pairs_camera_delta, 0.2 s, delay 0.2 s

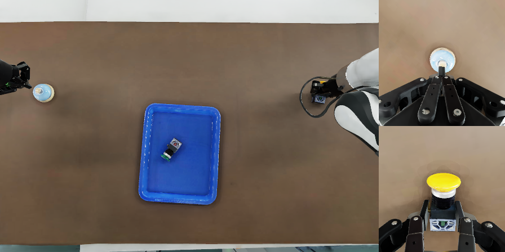R 465 -113 869, -1 10 100, 98 18 -1, 39. L -523 -131 785, -1 12 99, 72 -68 9, 1. Camera 866, 1 -11 -99

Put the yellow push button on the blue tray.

R: position x=-12 y=-1 z=-62 rotation rx=-0.7 ry=-0.2 rz=-0.1 grip=-38 | L: rotation rx=+0.0 ry=+0.1 rz=+0.0 grip=-1
